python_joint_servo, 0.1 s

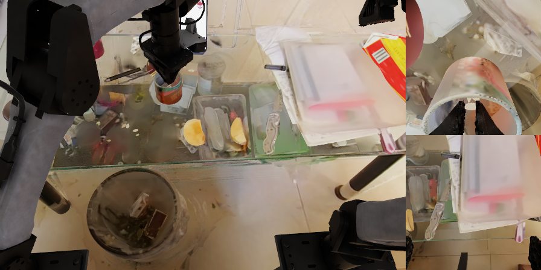R joints -14 77 99 -84 -5 -12, 275 -331 307, 48 -3 -88, -3 -100 1, 94. L joints -33 142 133 -80 0 15, 405 19 56, 1 0 -100, -75 -66 0, 11. Camera -82 0 558, 54 -8 -84, -8 -100 5
right.servo_j([-0.250, 1.339, 1.729, -1.464, -0.092, -0.202])
right.gripper.move(0.094)
left.servo_j([-0.574, 2.477, 2.324, -1.403, -0.001, 0.270])
left.gripper.move(0.011)

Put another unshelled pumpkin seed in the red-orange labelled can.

left.servo_j([-0.572, 2.470, 2.345, -1.432, 0.003, 0.290])
left.gripper.move(0.000)
